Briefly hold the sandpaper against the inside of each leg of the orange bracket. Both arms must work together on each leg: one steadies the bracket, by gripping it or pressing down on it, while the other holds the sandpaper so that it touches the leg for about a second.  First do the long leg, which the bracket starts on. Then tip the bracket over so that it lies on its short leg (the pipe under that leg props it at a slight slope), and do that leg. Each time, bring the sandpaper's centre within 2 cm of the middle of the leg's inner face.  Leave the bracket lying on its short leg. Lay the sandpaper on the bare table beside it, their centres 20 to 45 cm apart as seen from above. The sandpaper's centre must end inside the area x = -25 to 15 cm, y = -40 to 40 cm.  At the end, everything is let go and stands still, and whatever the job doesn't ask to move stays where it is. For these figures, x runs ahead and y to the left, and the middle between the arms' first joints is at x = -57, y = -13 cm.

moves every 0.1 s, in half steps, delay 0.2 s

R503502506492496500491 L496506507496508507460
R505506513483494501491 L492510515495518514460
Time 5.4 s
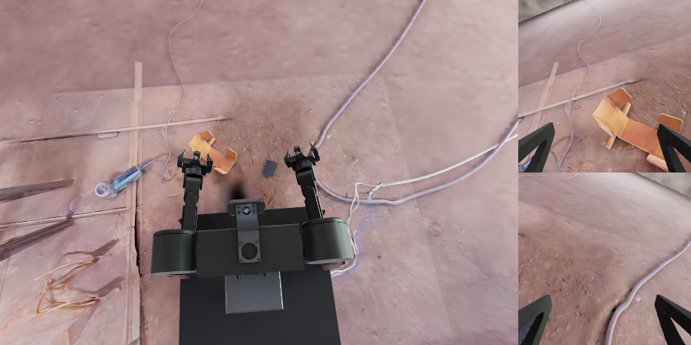C571 R546781377494536593593468518099e576776261 L431780370493535593596529496099e418777250

R514506523476494500494 L477514525493528523465
R513502533469494501500 L474524531490534529485
R503516535463496502500 L470530532486538536500
R495532536458500505500 L472536534483542539500
R472556531452508508500 L468536535483546542500
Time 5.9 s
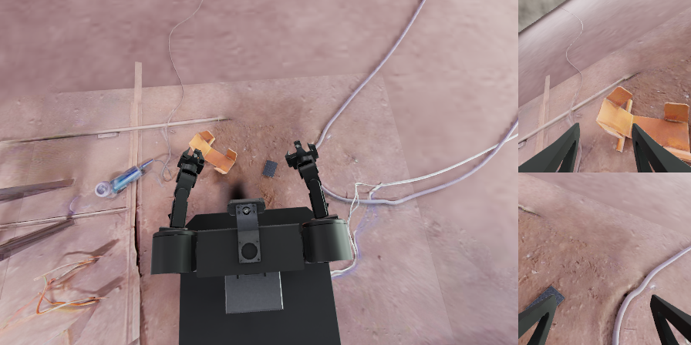C571 R544785378487557581592477531090e578775268 L429783374507540591586544474050e405771256

R453570530449514508500 L462540536482548543500
R422590518448524512500 L462544533481552548500
R418600512451532512500 L459544533480552549500
R416608500455538511500 L463544531480554549500
R425608493459544506500 L463544529480554549500
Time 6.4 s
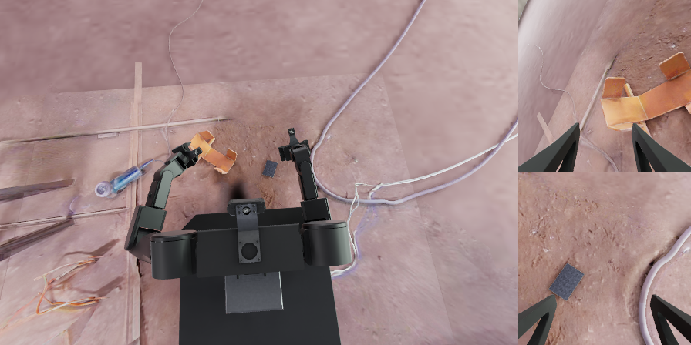C571 R536801383492586551597496522090e565776285 L425791382528559576543563435050e385755274

R431604486462546506500 L466546523478552551500
R440598486466548504500 L467544518478552551500
R457592485475542501500e445482545 L472542513479550546500
R461586481477534501500e462480544 L471540511481548545500
R476582478486514495500 L479540505481544542500
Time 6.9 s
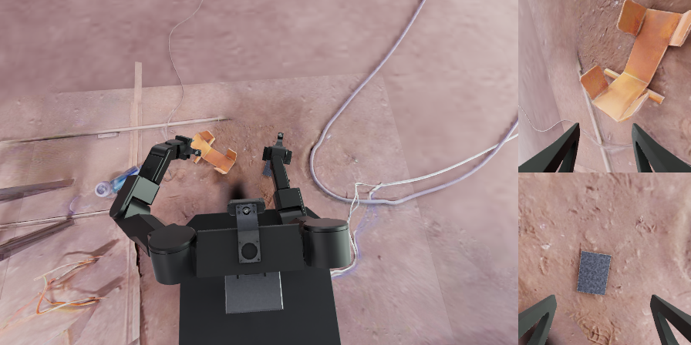C571 R521825381502597524598504479090e541776294 L420800388530582549475556421050e380736299

R471578479493502499500 L492538506482542540500
R476564476494500500500 L503530506485540535500
R488554478494500500500 L499526504486534530500
R495526493e514494518 L492526503491524522500
R497508497e518494519 L490528502494516516500
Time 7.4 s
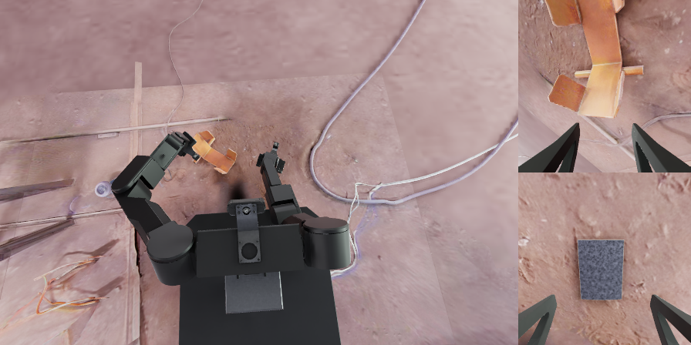C571 R515843376505598517595500468090e535774298 L417808389514595527430529435050e386725315

R510494512501496493500 L491520498496506510500
R516494512 L494506500
R510496512
R509498508
R507500504
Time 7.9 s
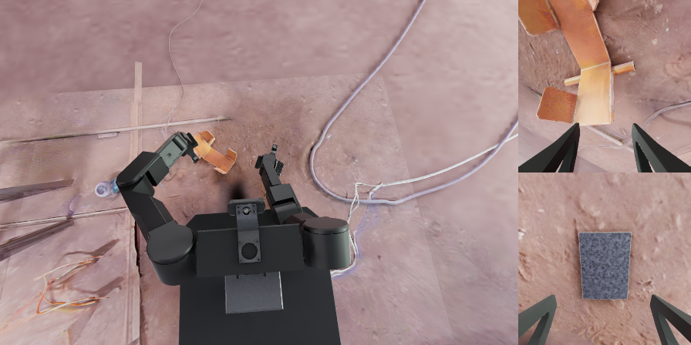C571 R514845375504599516595501468090e537773300 L416812389508597523421520442050e390723320

R506500503
hold
hold
hold
hold
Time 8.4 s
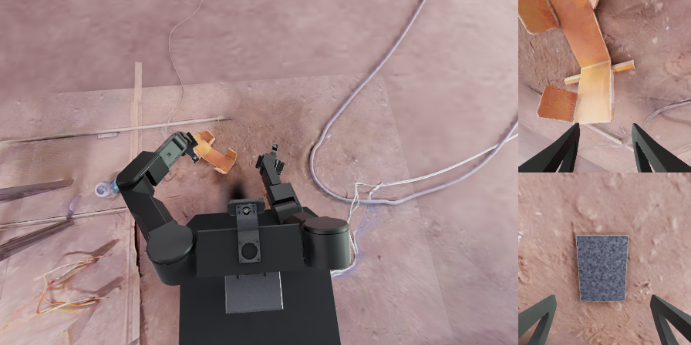C571 R515845375505599516595501468090e537773301 L416812390508597523421520441050e390723320

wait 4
R500508500 L500514500500500500490
R500516503 L500526500500500500490
R497526500 L500544497497498500495
R497532500 L500558494
R496538496 L495570490
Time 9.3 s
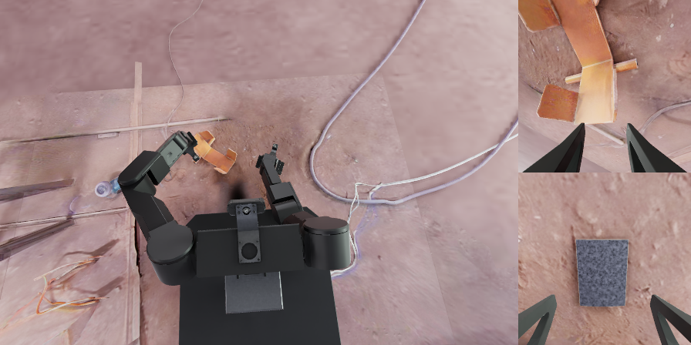C571 R515847377506598517595500469090e537772302 L416813391508597524422521442040e392724321

R494540492e503484530 L494570492496496502500
R491534489e504486528 L491556495497496503500
R501526493497496497500 L490546496
R504516496 L491528495
R503508494 L491518489
